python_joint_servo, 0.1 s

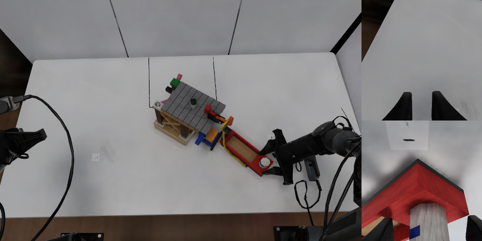R joints -12 99 -37 42 46 44, 230 -248 45, -2 49 -87, -100 -1 1, 57. L joints 15 48 -54 3 55 -4, 238 378 314, 66 21 -72, 30 -95 0, 15. Camera 1 4 861, 43 1 -90, -3 -100 -2
right.servo_j([-0.214, 1.733, -0.646, 0.725, 0.803, 0.768])
right.gripper.move(0.057)
left.servo_j([0.262, 0.835, -0.942, 0.053, 0.952, -0.062])
left.gripper.move(0.015)

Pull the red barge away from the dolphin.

right.servo_j([-0.214, 1.732, -0.643, 0.727, 0.801, 0.755])
right.gripper.move(0.017)
